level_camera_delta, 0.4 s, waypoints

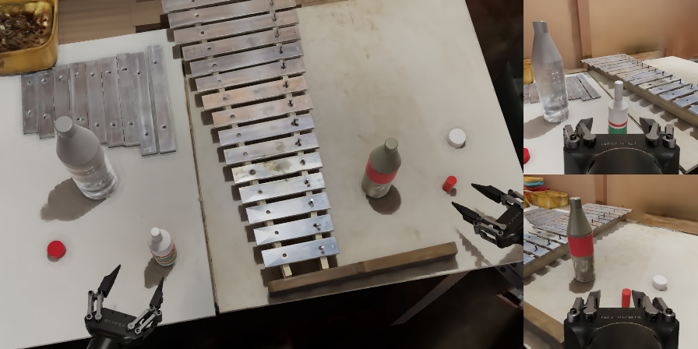R 356 1065 388, -57 49 66, 75 -1 66, 49. L -197 1038 243, 25 35 90, 96 0 -27, 73. Camera 1153, 0 93 37, 100 0 0

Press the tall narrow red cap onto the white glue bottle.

R524517513496493497499 L502513501498505500498
